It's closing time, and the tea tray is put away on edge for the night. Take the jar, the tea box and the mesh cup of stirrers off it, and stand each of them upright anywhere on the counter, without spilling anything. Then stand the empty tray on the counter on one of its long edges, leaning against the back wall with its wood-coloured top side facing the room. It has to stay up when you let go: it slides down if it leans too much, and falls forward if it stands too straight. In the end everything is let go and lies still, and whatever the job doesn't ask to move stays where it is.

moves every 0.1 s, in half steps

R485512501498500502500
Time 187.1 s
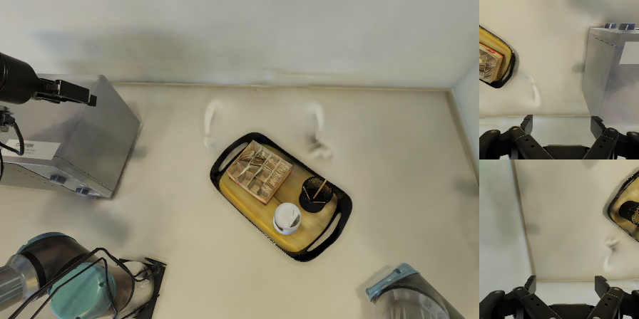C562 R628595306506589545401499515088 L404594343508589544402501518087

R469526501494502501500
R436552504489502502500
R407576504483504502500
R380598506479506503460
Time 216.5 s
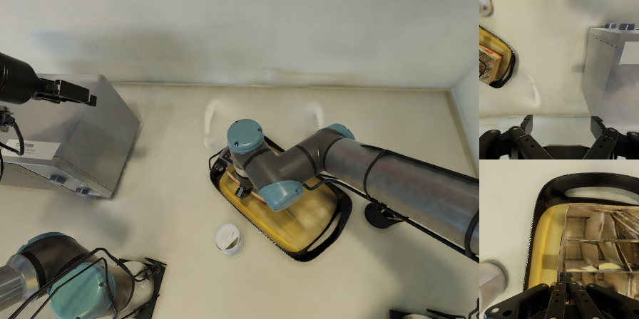C562 R496679318500600499560501580003 L404594343508589544402501518087

R500440502
R500452502
R500464502
R500476502
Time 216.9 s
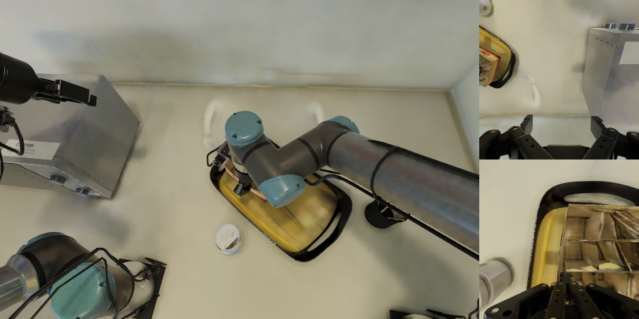C562 R496674318500600499560501580003 L404594343508589544402501518087

R502484502
R502490502
R502492502
R502494502
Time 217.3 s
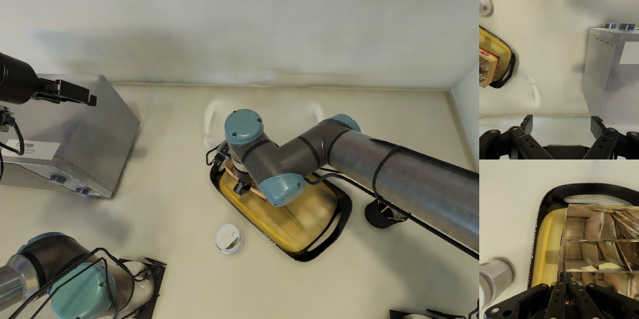C562 R496672318500600499560501580003 L404594343508589544402501518087

hold
hold
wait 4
R516494502
R534488504
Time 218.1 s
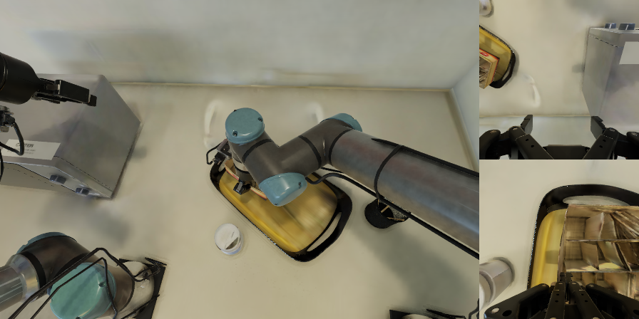C562 R497671319500600500560500580003 L404594343508589544402501518087

R572482508
R606478510
R642482514
R666488517
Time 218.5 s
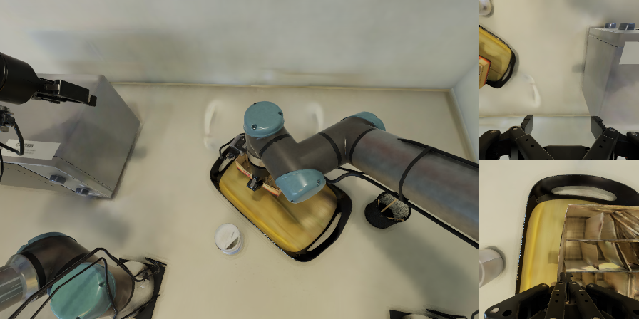C562 R508669320500600500560500580003 L404594343508589544402501518087

R682492518
R690496520
R694498521
R696500520
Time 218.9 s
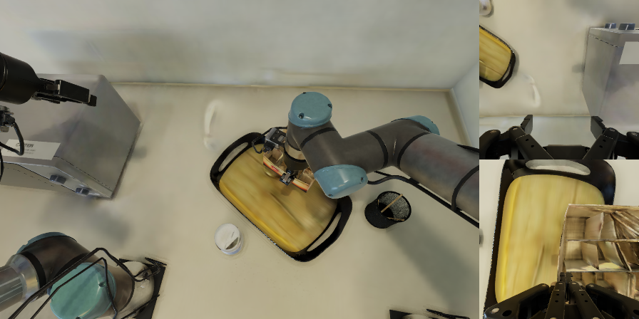C562 R531668323500600500560500580003 L404594343508589544402501518087

R698502520
R698502520
R698502520
R698502520
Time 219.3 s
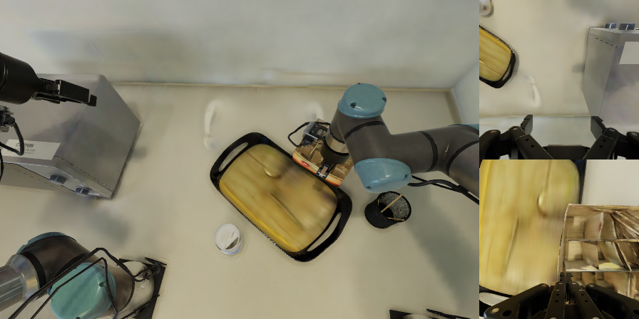C562 R555668326500600500560500580003 L404594343508589544402501518087

R698500520
R698500520
R698500520
R698502520
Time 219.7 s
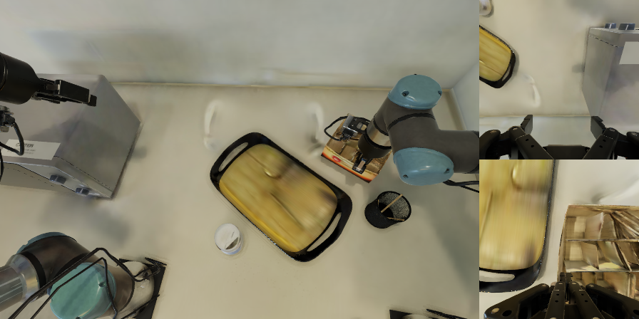C562 R579668329500600500560500580003 L404594343508589544402501518087

R696502520
R696502520
R684526519
R672550520
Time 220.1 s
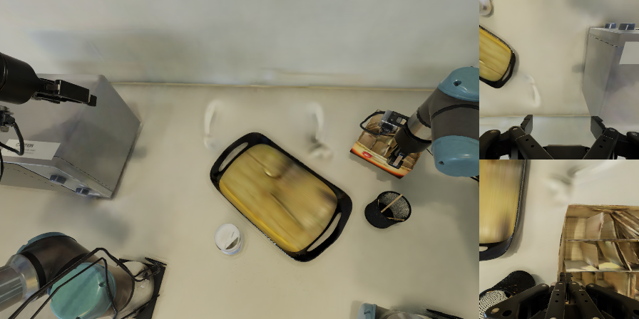C562 R599668331500600500560500580003 L404594343508589544402501518087

R630574515
R590590510
R551586503
R527576500
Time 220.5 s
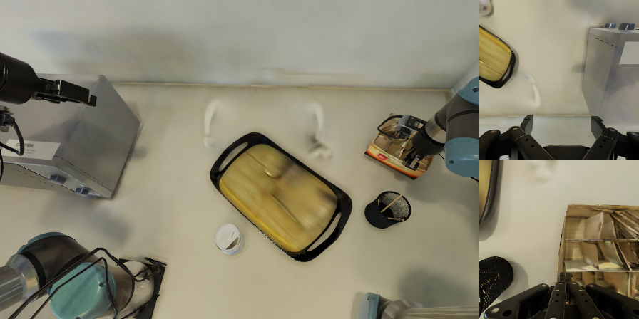C562 R614677333500600500560500580003 L404594343508589544402501518087

R511558498
R504542499
R500528498
R500518498
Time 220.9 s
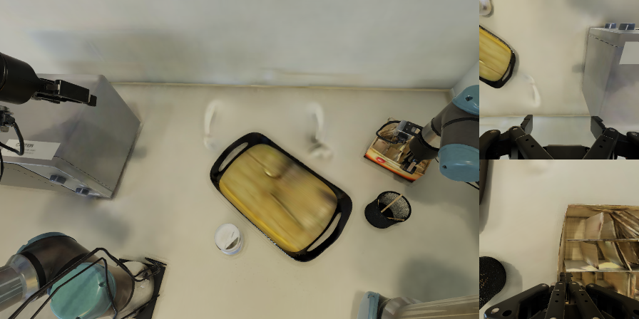C562 R616683333500600500560500580003 L404594343508589544402501518087

R498510498500500500529
R498508498500500500529
R498504498500500500529
R498504498500500500529
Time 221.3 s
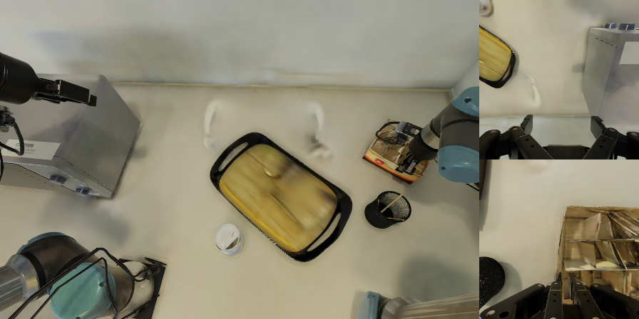C562 R616684333500600500560500580013 L404594343508589544402501518087

R498504498500500500519
hold
hold
hold
